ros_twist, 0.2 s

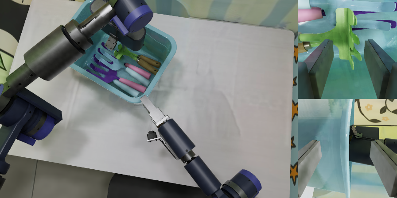R 423 93 180, 77 63 -9, 7 6 100, 50. L 638 196 96, 8 13 -99, 50 85 16, 30. Camera 304 56 780, 21 5 -98, 5 -100 -4

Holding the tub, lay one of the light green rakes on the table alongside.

right_twist: {linear: {x: 0.000, y: 0.000, z: 0.000}, angular: {x: 0.00, y: 0.00, z: 0.00}}
right_gripper: {position: 0.050}
left_twist: {linear: {x: -0.004, y: -0.005, z: -0.070}, angular: {x: 0.01, y: 0.00, z: 0.01}}
left_gripper: {position: 0.030}
